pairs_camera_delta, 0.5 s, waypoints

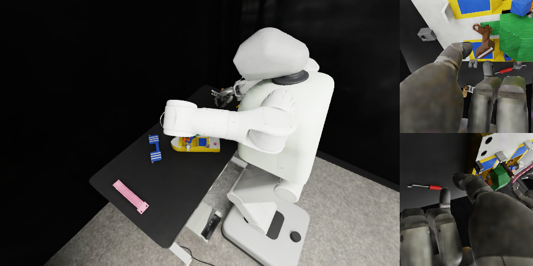R 138 -193 1294, -37 82 43, 67 56 -49, 15, tips -42 -84 194, -41 -105 194, -24 -79 96, -4 -83 91, 16 -88 80. L 4 -37 1122, 8 56 82, -52 -68 52, 30, tips -44 75 197, -44 114 197, -25 76 100, -5 79 94, 14 83 85. Camera 935, 0 -67 -74

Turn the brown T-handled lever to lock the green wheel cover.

R: rotation rx=+0.1 ry=-0.1 rz=+0.0 grip=+1 index index_x=+0 index_y=+0 index_z=+0 ring ring_x=+0 ring_y=+0 ring_z=+0 little little_x=+0 little_y=+0 little_z=+0 | L: position x=-12 y=-15 z=+6 rotation rx=+0.6 ry=-4.1 rz=-17.7 grip=+1 ring ring_x=+0 ring_y=+0 ring_z=+0
